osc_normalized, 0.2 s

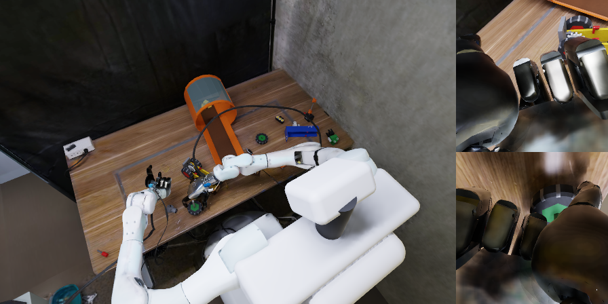R 376 215 28, -39 33 -86, -67 -75 2, 70, tips 28 -118 247, 29 -205 248, 32 -137 143, 51 -142 133, 63 -143 118. L 552 311 195, 89 -45 -1, -19 -35 -92, 58, tips -47 133 237, -48 201 237, -17 148 143, 1 156 132, 19 160 122. Camera -127 333 1249, 48 -28 -83, -50 -86 0

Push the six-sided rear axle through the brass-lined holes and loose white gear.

[0.081, -0.102, 0.299, 0.132, 0.082, -0.022, 0.42, 0.000, 0.000, 0.000, 0.000, 0.000, 0.000, 0.000, 0.000, 0.000, 0.000, 0.000, 0.000, 0.000, 0.000, 0.000, 0.000, 0.000, 0.000, 0.000, 0.000, 0.000, -0.29, 0.000, 0.000, 0.000, 0.000, 0.000, 0.000, 0.000, 0.000, 0.000, 0.000, 0.000, 0.000, 0.000, 0.000, 0.000]
